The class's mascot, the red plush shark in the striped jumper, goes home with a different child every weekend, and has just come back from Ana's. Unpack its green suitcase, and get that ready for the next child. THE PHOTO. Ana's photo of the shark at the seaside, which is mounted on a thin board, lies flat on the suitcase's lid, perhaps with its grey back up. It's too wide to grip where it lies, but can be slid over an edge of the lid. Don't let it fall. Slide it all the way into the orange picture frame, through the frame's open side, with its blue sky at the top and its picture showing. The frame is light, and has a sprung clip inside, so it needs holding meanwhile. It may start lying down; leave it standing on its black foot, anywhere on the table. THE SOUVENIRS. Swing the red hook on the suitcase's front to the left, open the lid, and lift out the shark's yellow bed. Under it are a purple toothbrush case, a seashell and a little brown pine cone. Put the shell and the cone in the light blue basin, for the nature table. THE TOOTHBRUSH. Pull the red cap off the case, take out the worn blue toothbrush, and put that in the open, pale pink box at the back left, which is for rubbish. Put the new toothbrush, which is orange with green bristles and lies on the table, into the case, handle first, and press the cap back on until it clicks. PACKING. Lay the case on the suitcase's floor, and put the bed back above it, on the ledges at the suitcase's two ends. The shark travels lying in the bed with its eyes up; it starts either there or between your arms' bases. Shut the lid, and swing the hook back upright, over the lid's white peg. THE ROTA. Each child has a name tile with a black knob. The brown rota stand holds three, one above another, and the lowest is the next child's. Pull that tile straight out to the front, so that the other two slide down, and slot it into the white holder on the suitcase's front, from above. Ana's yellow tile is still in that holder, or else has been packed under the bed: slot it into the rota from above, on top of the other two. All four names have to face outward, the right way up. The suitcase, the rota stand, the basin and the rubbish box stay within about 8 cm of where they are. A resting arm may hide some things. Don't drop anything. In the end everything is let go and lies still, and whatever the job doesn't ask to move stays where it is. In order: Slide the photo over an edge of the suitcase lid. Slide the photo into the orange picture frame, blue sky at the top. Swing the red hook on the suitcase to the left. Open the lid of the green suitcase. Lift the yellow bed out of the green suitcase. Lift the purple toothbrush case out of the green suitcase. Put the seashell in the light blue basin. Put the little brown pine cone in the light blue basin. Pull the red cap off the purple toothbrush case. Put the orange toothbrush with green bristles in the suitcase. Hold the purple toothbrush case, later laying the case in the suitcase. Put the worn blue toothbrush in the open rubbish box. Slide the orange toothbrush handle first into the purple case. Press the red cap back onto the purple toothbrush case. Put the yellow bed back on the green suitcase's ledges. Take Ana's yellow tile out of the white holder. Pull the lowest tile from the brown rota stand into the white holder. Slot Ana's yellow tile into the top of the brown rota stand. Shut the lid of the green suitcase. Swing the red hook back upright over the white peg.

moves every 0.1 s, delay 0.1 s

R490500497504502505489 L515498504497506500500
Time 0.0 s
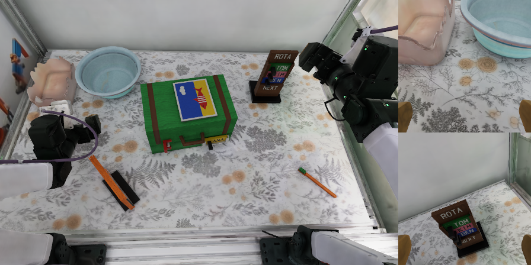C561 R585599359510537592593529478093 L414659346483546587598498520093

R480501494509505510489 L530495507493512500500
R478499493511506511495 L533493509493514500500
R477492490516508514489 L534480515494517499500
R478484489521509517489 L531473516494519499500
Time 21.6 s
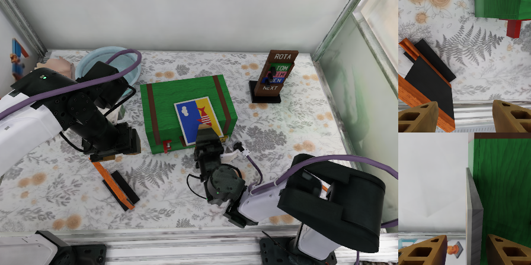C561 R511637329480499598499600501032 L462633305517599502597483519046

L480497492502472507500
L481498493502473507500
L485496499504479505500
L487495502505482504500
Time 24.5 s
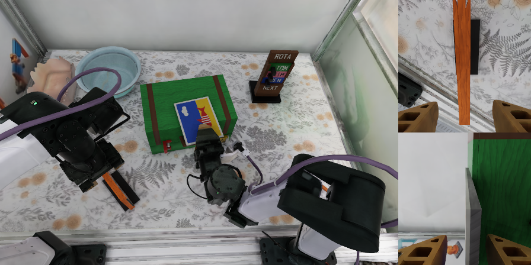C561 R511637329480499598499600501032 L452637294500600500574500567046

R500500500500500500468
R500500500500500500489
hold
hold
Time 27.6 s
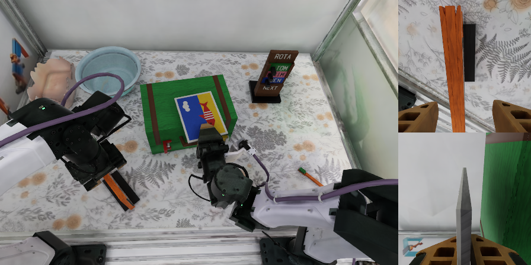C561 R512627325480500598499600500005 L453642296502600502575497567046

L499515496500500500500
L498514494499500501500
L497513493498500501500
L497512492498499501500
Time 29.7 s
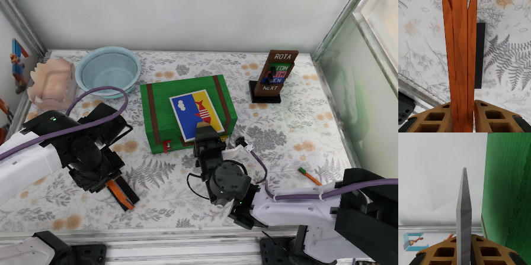C561 R508626327473500596498600500005 L452649294500600500573500568014

R463499510496475500496 L500500500500501500486
R463500508495475500496 L500500500500501500486
R464498508495476501496 L500497500
R465498507495477501496 L500494501
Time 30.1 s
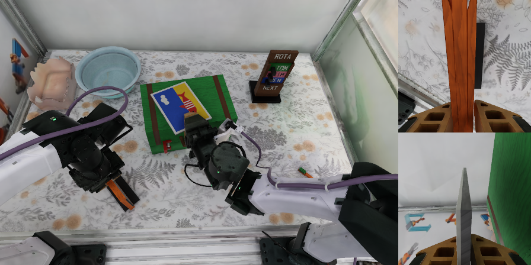C561 R499623331454502589497600496005 L452649294500600500573500568014

R466498507495477501496 L497479499500503502490
R467499507495477501496 L493465497499505503490
R474505504496482500496 L494466497499505503490
R475507503495482500496 L490470503503510504490
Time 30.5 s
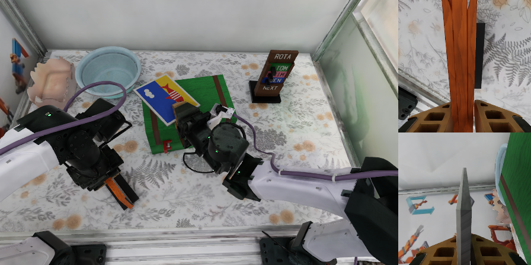C561 R492618334439502579494600493005 L452644294501600500574499567014

R474507504495482500496 L486476508506514505490
R472501508495480501496 L479479515510519507490
R472497509495479502496 L474482521513523509490
R472497507495478502496 L468485523514525511490
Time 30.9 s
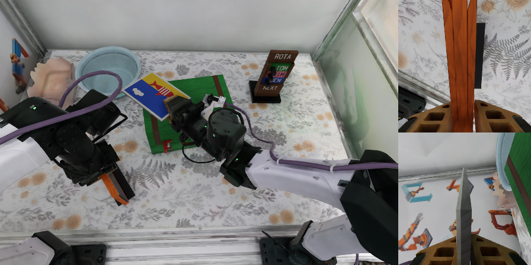C561 R486616336428504569494599488005 L450639296499600505582498557014

R473499505495478502496 L468486526515526512490
R473501505494478501496 L469487528515527513490
R474501505494478501496 L470488528516527514490
R475501505494478501496 L471489528515527515490
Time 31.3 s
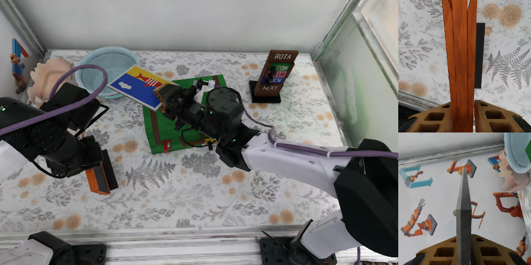C561 R479612340416503555493598484005 L441635301494598517593499537014

R476501505494478501496 L471488528516527516490
R478502505494478501496 L472486530516526516490
R479502505494478501496 L472485530516526517490
R480503505494478501496 L474483531517525517490
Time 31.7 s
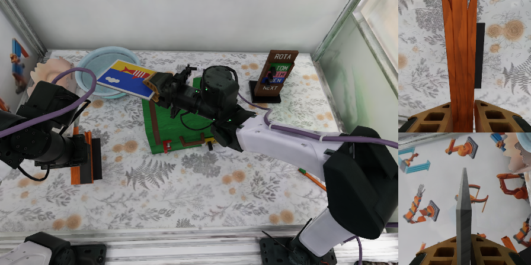C561 R474607342408502539494598479005 L433633306489595530599507514014

R481504504494477501496 L475482531517525517490
R483503508495480501496 L477480532517525517490
R485502513497483501496 L479478533517525517490
R489498507499489501496 L481476534518525517490
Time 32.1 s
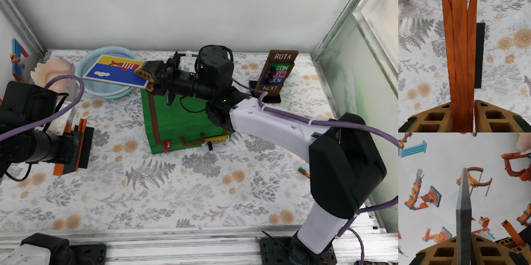C561 R469603346402500522495597475005 L426631311486590542598519492014

R494495500501494501496 L483475534519525517490
R496501497500496500496 L484472534519525518490
R497503498 L486470535520525518490
R497502499 L487468536520524519490
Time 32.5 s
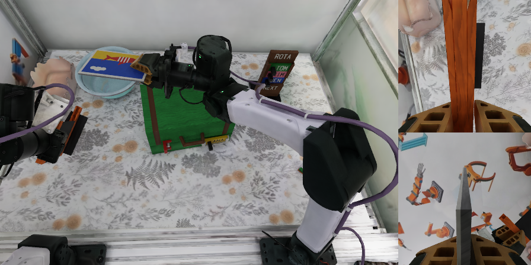C561 R468600347401499517495597475005 L420628316483582555590536474014

R497501499 L488467536521523519490
R497501499 L489465536521523519490
R498500499 L489463535522523520490
R498501500 L490461535522523520490
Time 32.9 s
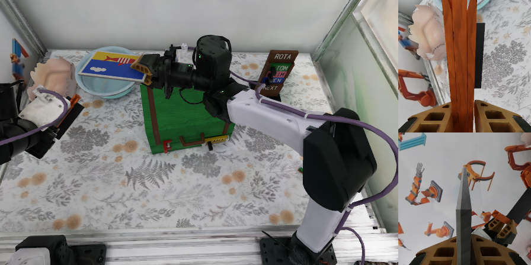C561 R467600347401499516495597475005 L415624322483573566576552461014

R498501501 L491460535523522521490
R498503501 L492459536523522521490
R498505502 L493459535522522521490
R498506502 L494458534522522522490
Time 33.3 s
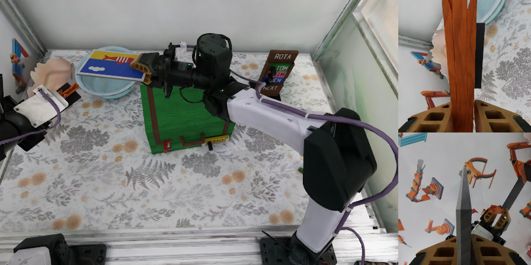C561 R467599346401499515495597476005 L412619328486563576557568454014

R499505502 L495458533523521522490
R499502501 L497460532522521522490
L497460531522521522490
L499457530523521523490
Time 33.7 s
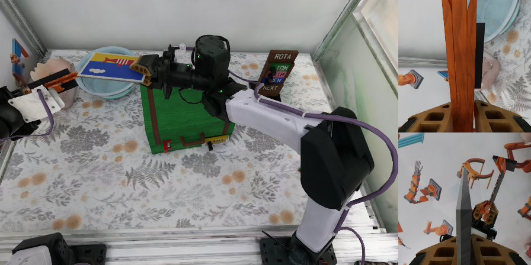C561 R467601346401500515496597475005 L410613334491551585535582455014

L500455527523520523490
L501461522520515518490
L501462520519513516490
L500463519518512515490
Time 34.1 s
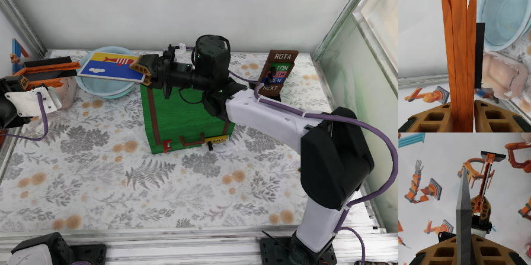C561 R467601346401499515495597475005 L410608338498540591513591460014

L498467517516509512490
L502470514514507509490
L505472512513506506490
L508473511512506505490
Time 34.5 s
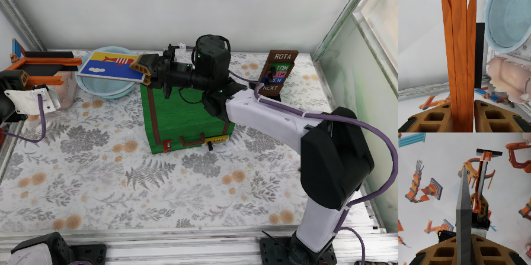C561 R467600346401499515495597476005 L410606341502536593504593464014

L508475510511505504490
L510476510511505504490
L510477510511505504490
L507477509511504503490
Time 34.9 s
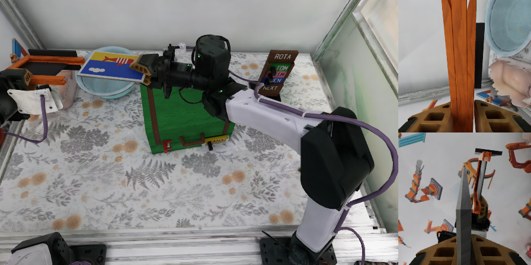C561 R467600346401499515495597476005 L412605341504535593502594465014

L503477509510502503490
L501478508510502503490
L501478508510502503490
L500478508510501503490
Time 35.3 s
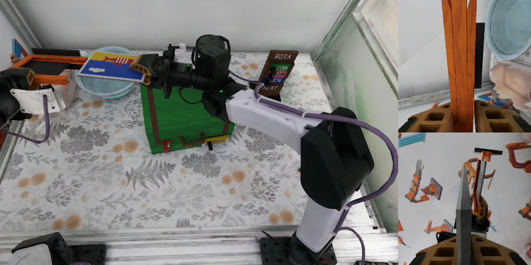C561 R467600346401499515495597476005 L413605341506535594501594465014

L500478508510501503490
L500479508509501503490
L500482506508501502490
L500485505506501502490
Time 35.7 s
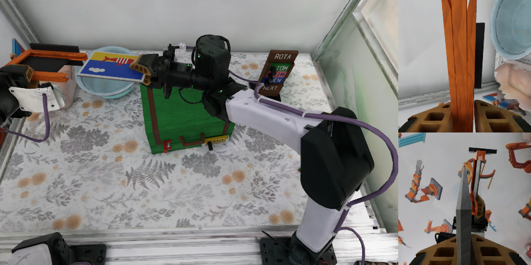C561 R467600346401499515495597476005 L413603342506531595499595469014

L500489504505501501490
L500492502
L500495501
L500497500
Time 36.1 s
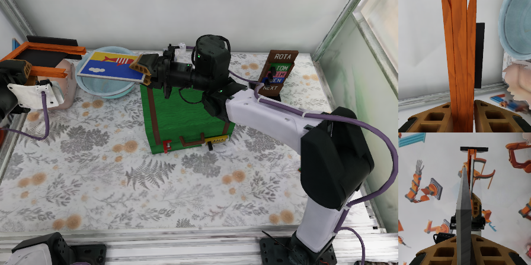C561 R467600346401499515495597476005 L414600343506527596498596473014

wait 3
R501503500498503500496
R502506500496505499496
R502506501497505499496
R501505501498504500496
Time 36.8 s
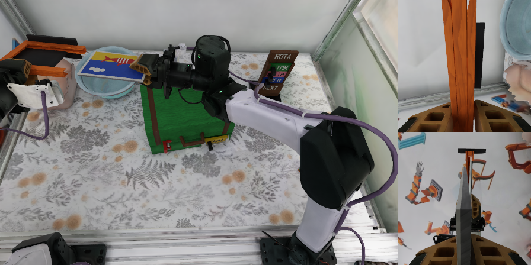C561 R467601347401499516495597474005 L414600344506526596498596474014

hold
hold
R500501498
R500501498
